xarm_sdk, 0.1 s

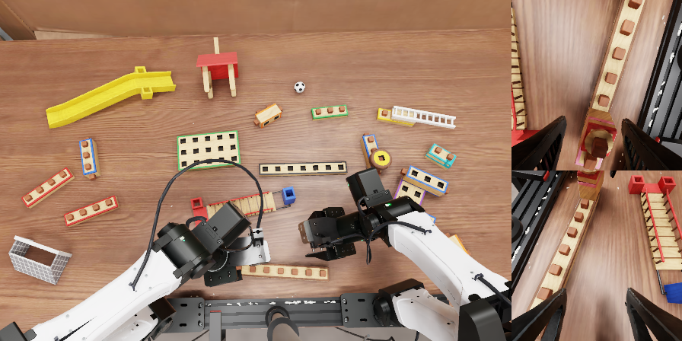R 146 -82 68, -11 70 -70, 98 19 4, 53. L 108 86 80, 0 -26 -97, -99 -16 4, 53. Camera 27 32 872, 34 0 -94, -2 -100 -1
right.set_servo_cartesian([146.0, -81.6, 68.2, 176.4, -45.3, 103.6])
right.set_gripper_position(500)
left.set_servo_cartesian([107.7, 85.6, 79.6, 177.4, -14.8, -80.0])
left.set_gripper_position(502)

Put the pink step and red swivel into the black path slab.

right.set_servo_cartesian([146.0, -81.7, 68.3, 176.3, -45.3, 103.7])
right.set_gripper_position(505)
left.set_servo_cartesian([107.9, 85.4, 80.8, 177.3, -15.0, -80.3])
left.set_gripper_position(506)
